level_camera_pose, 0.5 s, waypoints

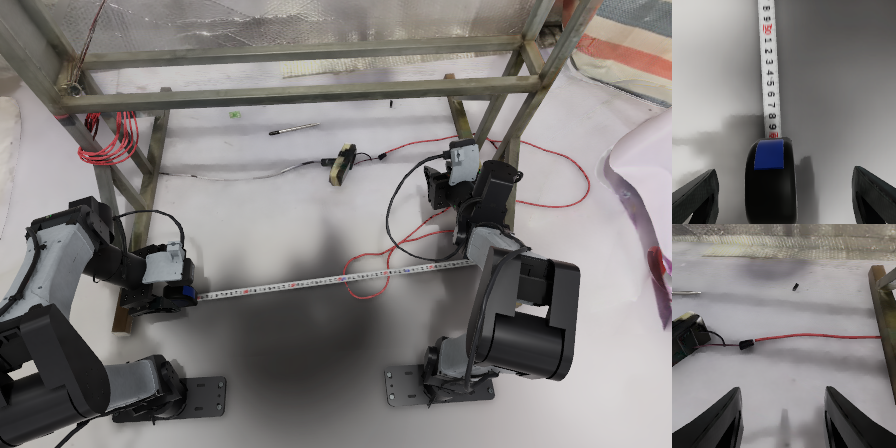R 217 695 504, -27 38 89, 96 2 28, 47. L -303 741 255, 43 90 1, 11 -4 -99, 73. Camera 826, 0 88 47, 100 0 0
R554674376473538589596502528047 L424685314543590501511496401073

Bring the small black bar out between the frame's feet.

R550687392488550586599502513044 L424685314543590501511496401074
